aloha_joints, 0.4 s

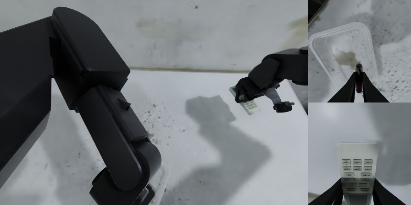R joints -89 56 122 -108 82 31 -54, 484 -299 82, 0 -1 -100, -34 94 -1, 43. L joints 72 1 -124 136 25 -73 -63, 211 80 77, 2 -1 -100, 65 76 0, 11. Torso joints 92. Base. Camera 220 27 500, 50 -1 -86, 0 -100 1
[1.253, 0.014, -2.169, 2.378, 0.436, -1.282, -1.092, 0.11, -1.547, 0.971, 2.129, -1.889, 1.434, 0.535, -0.936, 0.43, 0.092, 0.000, 0.000, 0.000]

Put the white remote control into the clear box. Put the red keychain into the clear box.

[1.249, 0.003, -2.169, 2.390, 0.439, -1.284, -1.092, 0.00, -1.547, 0.981, 2.129, -1.886, 1.434, 0.535, -0.936, 0.00, 0.092, 0.000, 0.000, 0.000]
